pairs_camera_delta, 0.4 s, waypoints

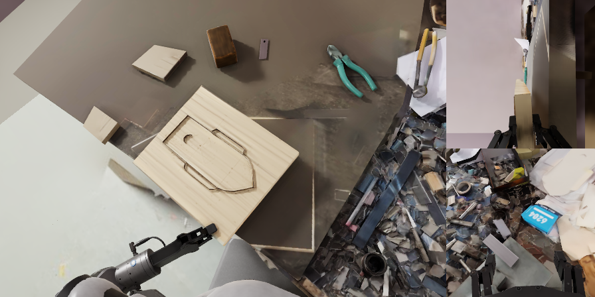R 695 185 442, -2 -55 83, 99 -14 -6, 72. L -21 171 665, 88 -47 2, 19 39 90, 19. Camera 702, -13 -35 -93

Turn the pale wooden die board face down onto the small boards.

L: position x=-48 y=-69 z=-100 rotation rx=-18.2 ry=+20.6 rz=-5.2 grip=-19
